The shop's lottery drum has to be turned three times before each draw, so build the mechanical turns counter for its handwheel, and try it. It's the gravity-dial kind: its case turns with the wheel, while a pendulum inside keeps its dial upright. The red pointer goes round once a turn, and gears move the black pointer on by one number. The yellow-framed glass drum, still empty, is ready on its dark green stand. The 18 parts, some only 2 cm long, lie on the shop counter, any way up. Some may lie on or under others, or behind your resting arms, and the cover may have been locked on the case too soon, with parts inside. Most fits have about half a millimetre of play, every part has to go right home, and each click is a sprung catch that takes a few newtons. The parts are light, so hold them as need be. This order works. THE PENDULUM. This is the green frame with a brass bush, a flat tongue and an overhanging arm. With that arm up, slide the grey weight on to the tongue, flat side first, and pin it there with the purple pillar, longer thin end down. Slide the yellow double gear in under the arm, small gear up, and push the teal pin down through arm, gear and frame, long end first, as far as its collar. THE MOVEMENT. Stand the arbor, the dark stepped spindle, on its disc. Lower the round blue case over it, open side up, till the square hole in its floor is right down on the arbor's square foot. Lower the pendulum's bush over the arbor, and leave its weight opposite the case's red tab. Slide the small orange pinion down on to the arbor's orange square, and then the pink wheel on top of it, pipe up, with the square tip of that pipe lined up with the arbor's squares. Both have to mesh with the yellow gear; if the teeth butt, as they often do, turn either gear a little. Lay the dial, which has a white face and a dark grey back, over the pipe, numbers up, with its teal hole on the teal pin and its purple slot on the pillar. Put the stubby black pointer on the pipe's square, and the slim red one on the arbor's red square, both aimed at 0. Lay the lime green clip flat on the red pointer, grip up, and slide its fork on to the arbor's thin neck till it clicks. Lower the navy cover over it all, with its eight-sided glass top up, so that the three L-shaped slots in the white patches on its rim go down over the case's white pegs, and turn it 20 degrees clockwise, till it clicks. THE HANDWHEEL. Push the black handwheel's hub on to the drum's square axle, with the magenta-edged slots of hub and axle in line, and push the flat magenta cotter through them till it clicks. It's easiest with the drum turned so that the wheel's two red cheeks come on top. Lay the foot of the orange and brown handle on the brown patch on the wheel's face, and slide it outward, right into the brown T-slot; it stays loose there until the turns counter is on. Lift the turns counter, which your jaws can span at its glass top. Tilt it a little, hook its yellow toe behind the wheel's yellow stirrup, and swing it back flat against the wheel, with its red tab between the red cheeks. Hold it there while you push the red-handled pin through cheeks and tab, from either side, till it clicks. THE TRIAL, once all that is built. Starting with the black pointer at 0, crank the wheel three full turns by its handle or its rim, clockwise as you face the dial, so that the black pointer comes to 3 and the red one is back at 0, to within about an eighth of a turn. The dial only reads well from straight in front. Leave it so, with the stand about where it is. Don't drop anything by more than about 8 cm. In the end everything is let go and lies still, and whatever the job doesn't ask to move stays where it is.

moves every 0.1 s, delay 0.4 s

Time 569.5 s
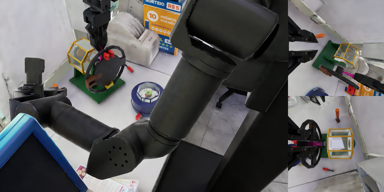C550 R455658439493600495566508575014e531579489 L421675401504564576600500495022e496620315

R501507498e498497499
R500508499e498497499
R499505501
R499505500
R499507500
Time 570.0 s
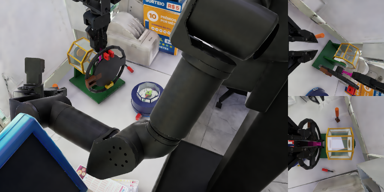C550 R455660438493600495566508575014e530579488 L421675401504564576600500495022e496620315

R500506499
R500507500
R499508500
R499507500
R499507500
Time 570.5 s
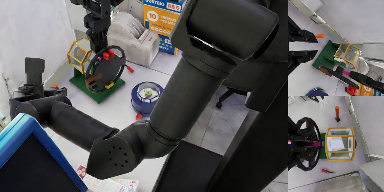C550 R455663438493600495566508575014e530579487 L421675401504564576600500495022e496620315

R499508500
R499507500
R499507500
R499508500
R499506500
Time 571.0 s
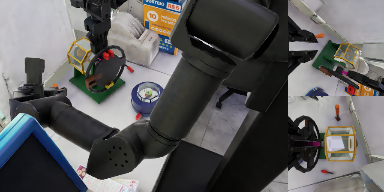C550 R455666438493600495566508575014e529580487 L421675401504564576600500495022e496620315

R499506500
R499508500
R499507500
R499506500
R499507500
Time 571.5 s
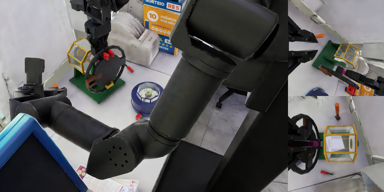C550 R455669438493600495566508575014e529581486 L421675401504564576600500495022e496620315

R499506500
R500500500
hold
hold
hold
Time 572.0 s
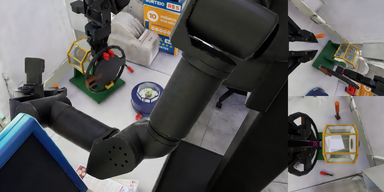C550 R454671438493600495565508575014e529582485 L421675401504564576600500495022e496620315

hold
hold
hold
hold
R500502500
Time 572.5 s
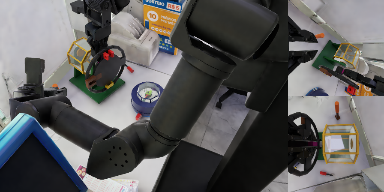C550 R454671438493600495566508575014e529582485 L421675401504564576600500495022e496620315

R500503500
R500504500
R499505500
R499504500
R500500500
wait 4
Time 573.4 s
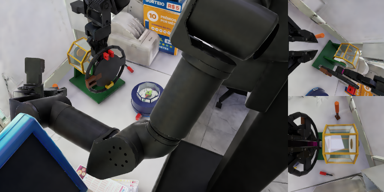C550 R454671438493600496566508575014e529582485 L421675401504564576600500495022e496620315

R500500500500500500514 L498509503500492500518
R500500500500500500513 L495519506500484500518
R500500500500500500511 L498524507500482499513
L498524507500482499505
R501489500 L498523508500482500500
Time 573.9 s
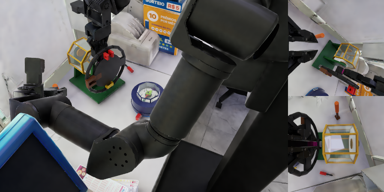C550 R454671438493600496566508575014e529582485 L420676401502564576600501497024e497620316

R502478501 L498523508501481499500
R495466500500496501500 L499523508501482499500
R491462499500493501500 L498523508501482499500
R492474500500496501500 L500513506501489499500
R488476498501493502500 L498515509500493499500e498500506
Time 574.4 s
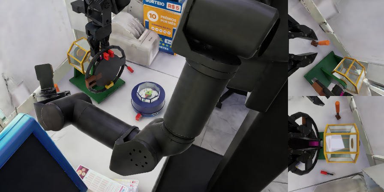C550 R455669438494600496566507575026e529581485 L416687404476565572595501531039e507627321

R486471495501488501500 L489520511499492500500e491498510
R484472496500490502500 L493518511499494500500
R483472498500490502500 L497507507
R485472496501489502500 L499501502
R483472496501490502500 Le493497491
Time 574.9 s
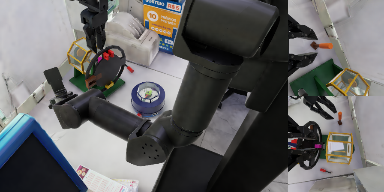C550 R453655436494600495556508583026e527575486 L414697408460564565585500553039e513630328

R490483498500494501500 Le492496489
R491486499500496501500 L499501496
R493486497500495501500 L499501498
R492485496500495501500
R493487497500496501500
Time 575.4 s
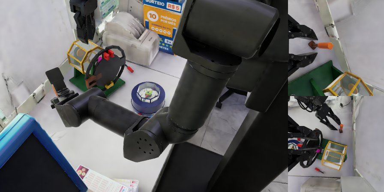C550 R446643434492600494540509591026e521568481 L413699411457564564583499556039e511630330

R493489498500496501500 Le493497491
R494490498500497501500 Le493496491
R495491498500497501500 L499500498
R496491498500497501500
R495491498500497501500
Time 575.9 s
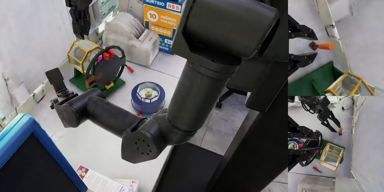C550 R443639434492599494533509594026e519565478 L412700410457565563583500556039e510629329

R496493498
R497495498
R499497498 Le496498495
R499497498 Le496498496
R499497499
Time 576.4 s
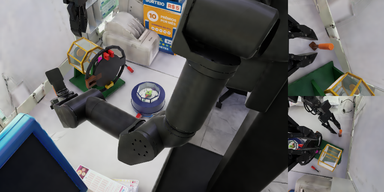C550 R441635433491599493527509596026e517562475 L412700410457565563583500556039e509629327

R499497499
hold
hold
hold
hold
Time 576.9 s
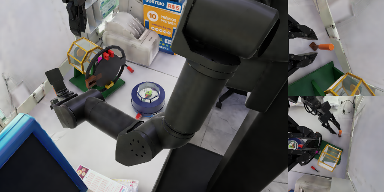C550 R441634433491599493527509596026e517562475 L412700410457565563583501556039e508628326

hold
L499502501
L498504503
L497506505
L498505505
L498504505
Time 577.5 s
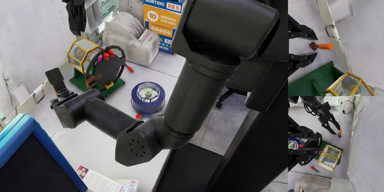C550 R441634433491599493527509596026e517562475 L412700410457564563583501556039e508628326

L498505504
L498506505e491496502
L498505504e491496501
L497505502
L497505503
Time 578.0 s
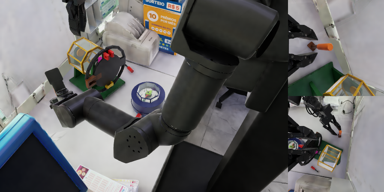C550 R441634433491599493527509596026e517562475 L411701412457564563583501556039e506628328

L498506505
L498505504
L498504505
L498505505
L498505506500501500500e491495505
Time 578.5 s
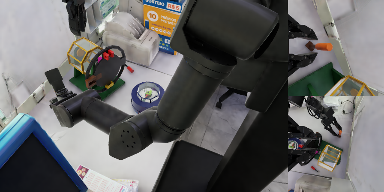C550 R441634433491599493527509596026e517562475 L409704414457564563583501556039e503626330

L499505504e491495503
L498503500499501500467
L499502499500500499467
L500501499500500499476
L500501499500500500493
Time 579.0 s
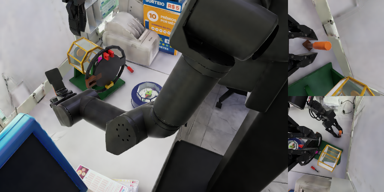C550 R441634433491599493527509596026e517562475 L408706417457564564583500555039e501625333

L500501499500500500494
L501501499500500500494
hold
hold
hold
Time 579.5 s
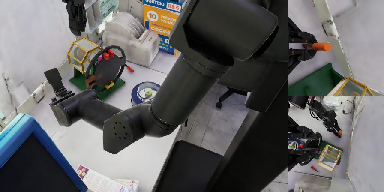C550 R441634433491599493527509596026e517562475 L408706417458564564583500555014e499625333

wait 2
R513496500500494501500 L503486497
R526492501500488502500 L506472494
R526492503500488503500 L504468495
R525492502499489503500 L513482487
R527492501499488502500 L523493480
R527491503499488503500 L528501474
R526491502499488503500 L529502474
R526492502500488502500e516491517 L529501474
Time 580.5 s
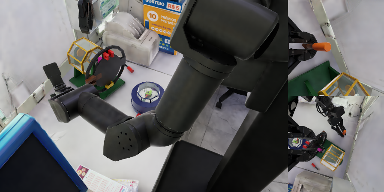C550 R450631433489599492512510599026e522561483 L411697415458564564584500555014e503626325

R526492501500488503500e516491515 L529502474
R518495503500493502500 L520502482
R522494502499491502500 L520502483499501501490
R530491502499486503500 L523499482498502503490
R526492502500489502500 L521502482498502502490
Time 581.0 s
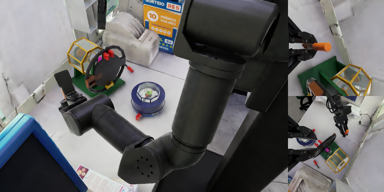C550 R464627433487598488489511599026e530559492 L424696403458564564584500555014e514626311

R526492501500489502500 L516503488497503504490
R531490501499485503500 L512502491496505507490
R525491502499488503500 L511501496497505506490
R526493502499489503500 L509502497496506507490
R533493501499486503500 L508501499494507510490
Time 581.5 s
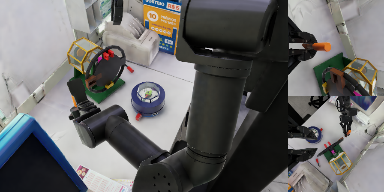C550 R475624434486598485472510596026e536557498 L433696395457564564585503553014e522624302

R525495501499490502500 L507502499496505507490
R523498501500492503500e517498509 L506501502496507508490
R529501502500490504500e523500511 L504502502493509512490
R528504503500490505500 L504503503491510513490
R523509503499493505500 L503502504492510513490
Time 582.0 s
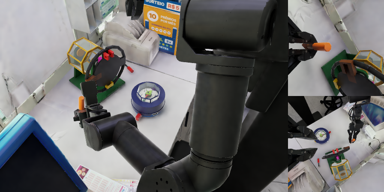C550 R490619435485597480448509585026e546558504 L438697392454563562588521543014e523621296

R519517502498498505500 L502501505492510514490
R515523502498501506500 L503502504491510513490
R509531501498505505500e532518507 L504500505491510512490
R504535501498508505500e531517505 L502499505491509513490
R506525500499505503500 L501498505495506508490
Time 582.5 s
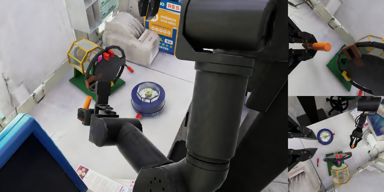C550 R501621437479595478436503577026e556561509 L440698393450561561586546524014e521620294

R504526499498506502500 L502498505496505506490
R494531501498510504500 L501498504494506508490
R498536500497511503500 L503498505493506508490
R499537500497510503500 L502498505493506508490
R500538500498511503500 L503497505494506508490
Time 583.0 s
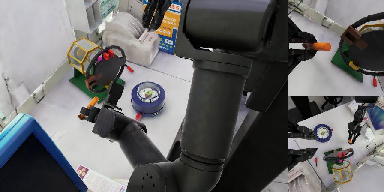C550 R502634438466592479443498582026e569570511 L441699394447561560577564503014e518618293

R500539499498511503500 L503498505493506508490
R500539499497510503500 L503498505493506508490
R499539500497511503500 L503497506493506508490
R499540500497512503500 L503497504493506508490
R499540499497511503500 L504496505493506508490
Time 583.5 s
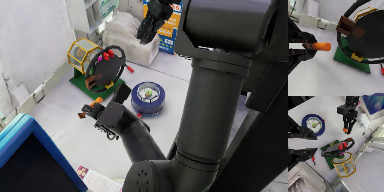C550 R496650440452587485461495592026e578580510 L442699395444561557566574486014e516618293

R499540499498511503500 L504497505492506508490
R498539500498511503500e509529485 L504497506492506508490
R498540498497511503500e509530482 L503497505492506508490
R497540499497512504500 L504497505492506507490
R497539499498511504500 L504496505492506507490
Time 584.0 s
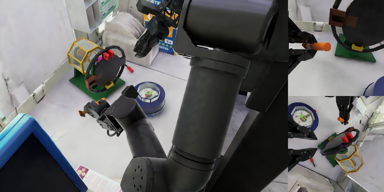C550 R491668442441581493482495598026e583590506 L444698396441560554552579468014e515618294

R499540499498511503500 L503496505492506508490
R497539500498511504500 L503496505492506507490
R497539500498511504500 L504497505492505507490
R501525498498506501500 L504496505490506509490e499503505
R505510496 L506497506487508509490
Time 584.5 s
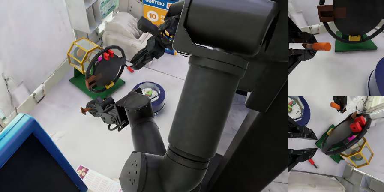C550 R486685444433575504503497600026e585604498 L445697397438560551536579451014e513618295

R501501499 L506496506486508509490
L505494507487508510490
L506494507487508509490
L506495506486508509490
L505494507486508509490
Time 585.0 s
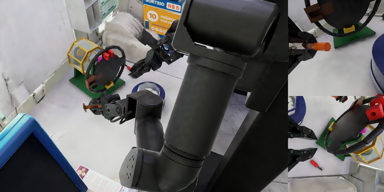C550 R485697444431572511515499599026e586612491 L448696398435561546520572433014e511618297

L506494507486507509490
L506493507485507509490
L507493508485508508490
L505491509486508508490
L505490508486507508490
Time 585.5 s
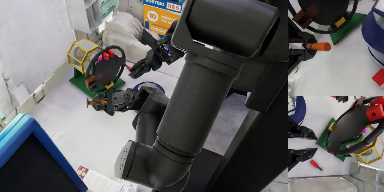C550 R485697444431572510514500599026e586612491 L451693400430561538496550413014e507619300

L506490508485507507490
L507490509485508507490
L506489509485508507490e494502511
L506490509485507506490e495503512
L506489509485506506490
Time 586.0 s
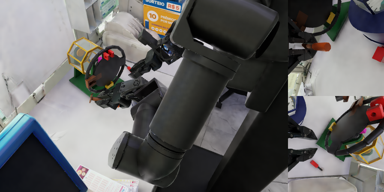C550 R485697444431572510514500599026e586612490 L454691401426561529480520404014e503619304

L506488509485507506490
L507488510485507506490
L507488509484506506490
L508488510484507505490
L507488511484507505490
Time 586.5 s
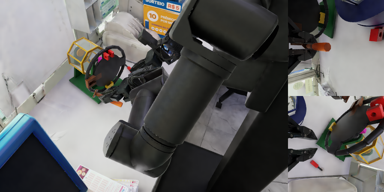C550 R485697444431572510514500599026e586612490 L458687402422560519467487406014e499619310

L507487510484506505490
L507488510484506505490e503507525
L507489510484506505490e507508524
L509491508484505504490
L507492509485506504490
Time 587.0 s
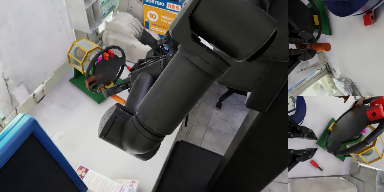C550 R485697444431572510514500599026e586612490 L462683404418557509460455420014e495620320

L504491510486506504490
L506501507489502500490e544520520
L504506510492501499490
L497504510496500500490
L493501510
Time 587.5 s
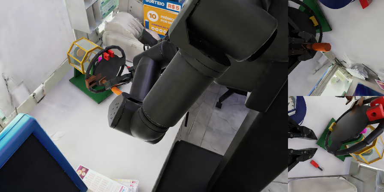C550 R485697444431572510514500599026e586612490 L463676407413549502458429444014e500625332

L492500508e508502507
L493500507e510503506
L498503505
L496502505
L495501505
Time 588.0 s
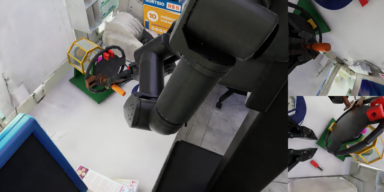C550 R485697444431572510514500599026e586612490 L464678411413549498457423452014e509629339

L496499504
L499499503e505501502
L500499503e505502502
L502500502
L501499502
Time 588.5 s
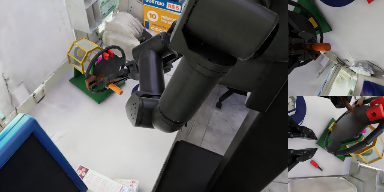C550 R485697444431572510514500599026e586612490 L461679413413549498458423452014e511630341

hold
hold
hold
hold
hold
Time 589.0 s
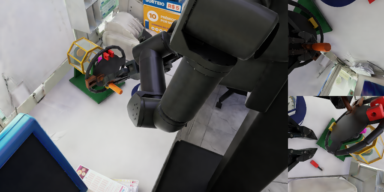C550 R485697444431572510514500599026e586612490 L460679413413549498458423452014e512630342

hold
L497500502
L495499503
L495499503500501500490
L496500503
L497501501
L498502501
L498501501e505501501
L500500500
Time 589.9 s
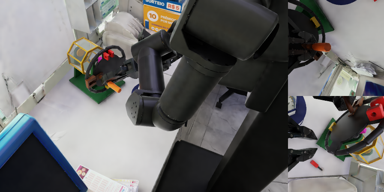C550 R485697444431572510514500599026e586612490 L459678415413549499457424451014e512630342

L500500500500500500490
hold
hold
L498500498
L496499496
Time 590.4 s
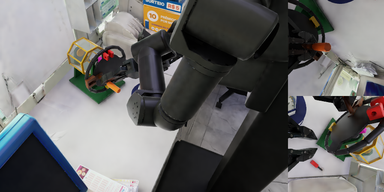C550 R485697444431572510514500599026e586612490 L458679415413549499457423452014e512630343

L495499494
L494499494
L494500494
L493499492
L494499494
L497499497
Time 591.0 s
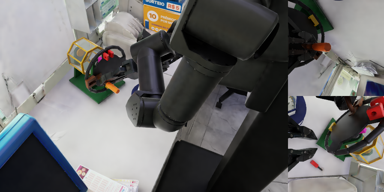C550 R485697444431572510514500599026e586612490 L458678414413549500457423452014e512630342

hold
hold
hold
hold
L497499497
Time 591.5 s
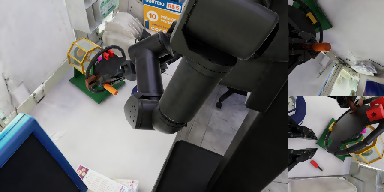C550 R485697444431572510514500599026e586612490 L456679412413549500457423453014e511630340

L496499496
L495499495
L495499495
L495499495
L495499495
L494499494
L493499492
L491499490
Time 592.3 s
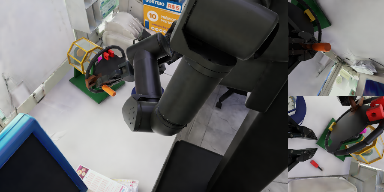C550 R485697444431572510514500599026e586612490 L454678410413549500457423453014e510629338

L490498489
L490498489498498502490
L500500500500500500490
hold
hold
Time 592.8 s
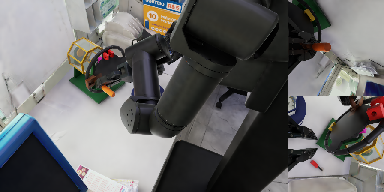C550 R485697444431572510514500599026e586612490 L454678410414551502454425452014e509629336

hold
L497500497
L496500495
L494499493
L493499492
L492499490
L490499488
L500500500500500500490
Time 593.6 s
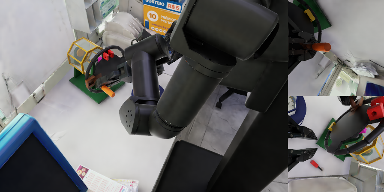C550 R485697444431572510514500599026e586612490 L454679410415552503453426452014e508629335

hold
hold
hold
hold
L497500497
